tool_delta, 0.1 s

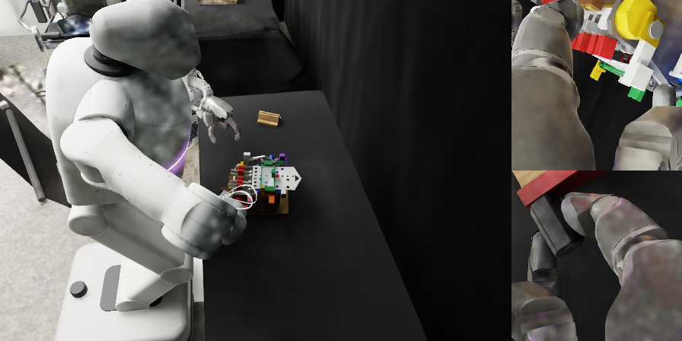R -89 988 735, 28 43 86, 87 -50 -4, 14, tips -42 -84 194, -41 -105 195, -24 -78 97, -5 -82 91, 16 -87 80. L -110 927 1031, 16 77 -62, 98 -17 5, 67, tips -54 57 200, -52 136 200, -25 77 99, -5 79 94, 14 83 85. Camera 1058, 0 73 69, 100 0 0

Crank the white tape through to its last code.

R489499506500500500486t499501500l500500500 L500500500500500500503t500500500i500499500
